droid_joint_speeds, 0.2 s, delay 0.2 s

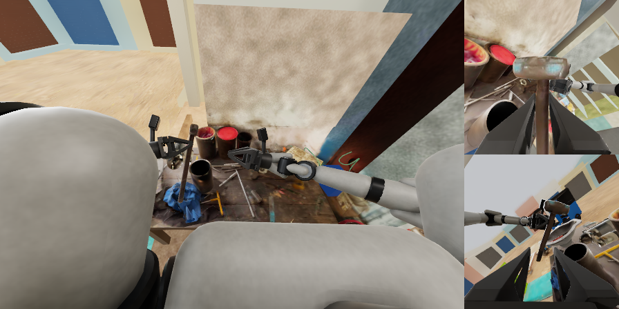R joints -27 56 -58 -120 76 0 -44, 390 58 270, 4 98 17, 79 8 -61, 41. L joints -44 95 -69 -115 99 1 -56, 422 207 282, 43 -89 -11, -59 -37 72, 22. Torso joints 560. Base. Camera 65 62 614, 69 -1 -73, 1 -100 3

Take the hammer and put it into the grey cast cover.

[0.01, 0.17, 0.01, -0.03, 0.05, -0.04, -0.11, 0.45, -0.16, 0.18, 0.16, 0.11, -0.10, 0.59, 0.30, 1.00, 0.000, 0.000, 0.000, 0.00]
